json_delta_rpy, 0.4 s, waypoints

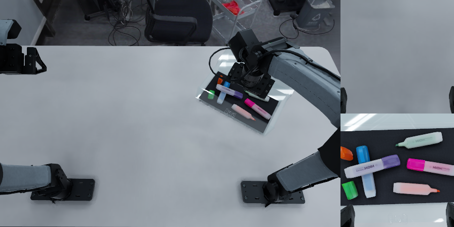R 328 -271 168, 34 -25 -90, -55 -84 2, 89. L 275 396 309, 45 -1 -90, 1 -100 2, 98. Camera -91 -9 733, 47 0 -88, 1 -100 0

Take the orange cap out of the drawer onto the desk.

{"right": {"position": {"x": 12.0, "y": -3.7, "z": -13.9}, "rotation": {"roll": 0.1, "pitch": -0.3, "yaw": 0.3}}, "left": {"position": {"x": 0.1, "y": 0.0, "z": 0.1}}}
